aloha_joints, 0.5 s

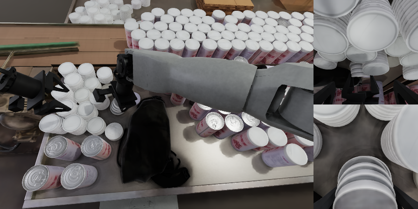R joints -56 -25 89 75 -2 -19 60, 536 42 26, -15 31 -94, 91 42 0, 64. L joints 66 64 -97 -103 -139 -28 -32, 510 202 125, 12 -46 -88, 97 25 0, 76. Camera 259 -60 550, 45 -9 -89, -8 -100 6
[1.147, 1.110, -1.695, -1.794, -2.429, -0.494, -0.550, 0.84, -0.983, -0.429, 1.554, 1.315, -0.036, -0.332, 1.047, 0.71]

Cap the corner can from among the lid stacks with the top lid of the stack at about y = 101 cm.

[1.147, 1.110, -1.695, -1.794, -2.429, -0.494, -0.550, 0.85, -0.992, -0.413, 1.568, 1.325, -0.019, -0.370, 1.051, 0.67]
